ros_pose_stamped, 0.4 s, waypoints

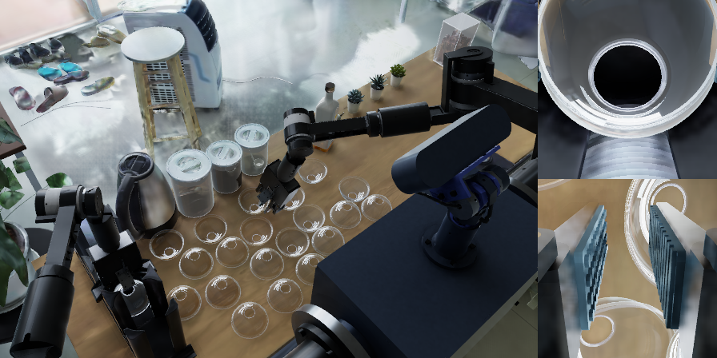R 546 -123 63, 36 1 -93, 93 3 36, 19. L 505 320 109, 2 3 -100, 6 100 3, 74. Camera -120 393 1114, 53 -42 -74, -62 -79 0
right_pose: {position: {x: 0.5461, y: -0.1229, z: 0.0635}, orientation: {x: 0.685, y: 0.705, z: 0.131, w: 0.127}}
right_gripper: {position: 0.0191}
left_pose: {position: {x: 0.5050, y: 0.3200, z: 0.1089}, orientation: {x: 0.030, y: 0.999, z: 0.013, w: 0.008}}
left_gripper: {position: 0.0743}

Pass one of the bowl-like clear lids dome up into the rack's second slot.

right_pose: {position: {x: 0.5480, y: -0.1231, z: 0.0578}, orientation: {x: 0.684, y: 0.706, z: 0.131, w: 0.127}}
right_gripper: {position: 0.0199}
left_pose: {position: {x: 0.5040, y: 0.3202, z: 0.0861}, orientation: {x: 0.029, y: 0.999, z: 0.012, w: 0.008}}
left_gripper: {position: 0.0737}
